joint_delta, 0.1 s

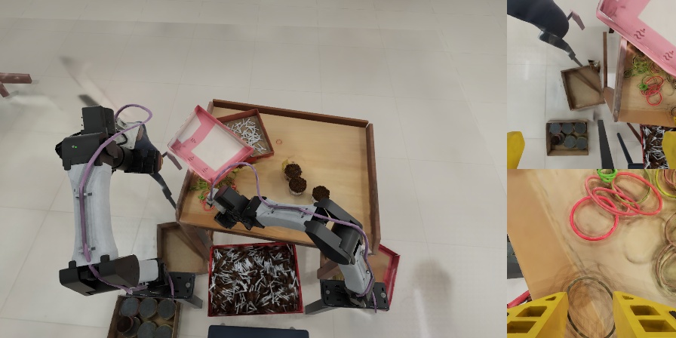R joints 62 119 78 -15 1 2, 240 135 28, 28 48 -83, 87 -50 0, 30. L joints 13 78 98 -84 6 12, 276 358 296, 45 -1 -89, -1 -100 1, 94. Camera -121 27 957, 51 1 -86, 5 -100 2

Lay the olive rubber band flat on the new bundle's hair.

R500488505527499501497
